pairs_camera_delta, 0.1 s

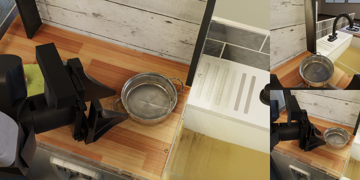R -33 28 638, 89 -25 39, 42 78 -46, 49. Camera 596, 0 -50 -86

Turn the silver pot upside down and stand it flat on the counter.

position x=+0 y=+0 z=+0 rotation rx=+0.0 ry=-0.1 rz=-0.1 grip=-1
